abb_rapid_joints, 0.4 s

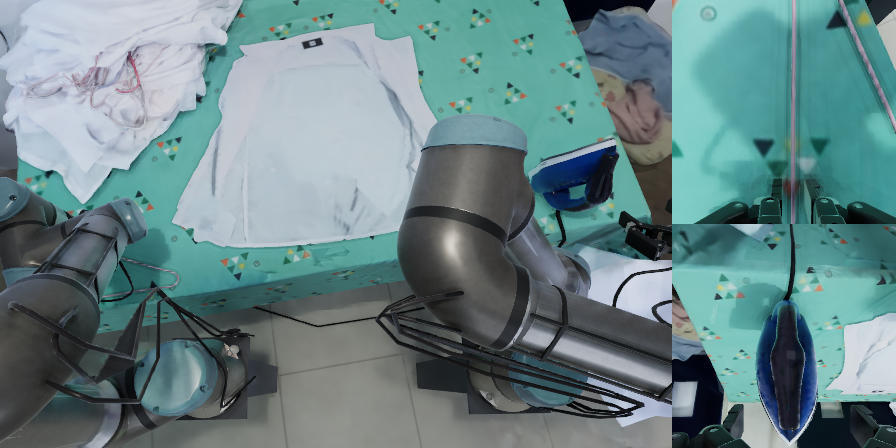R joints -19 -126 133 -60 -48 -136, 262 -498 247, 77 21 -60, -24 97 3, 88. L joints 114 -88 140 -142 -90 -50, 270 571 15, 0 0 -100, -96 28 0, 21. Camera -12 46 1013, 32 -1 -95, -2 -100 0
T_ROB_R: MoveAbsJ [-18.6,-126.0,132.6,-59.6,-48.4,-136.1], vmax, fine, tool0;
T_ROB_R: g_MoveTo 87.6;
T_ROB_L: MoveAbsJ [114.1,-88.0,140.1,-142.2,-90.2,-49.6], vmax, fine, tool0;
T_ROB_L: g_MoveTo 21.4;

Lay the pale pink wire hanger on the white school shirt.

T_ROB_L: MoveAbsJ [114.1,-87.6,140.3,-142.9,-90.2,-49.7], vmax, fine, tool0;
T_ROB_L: g_MoveTo 22.0;
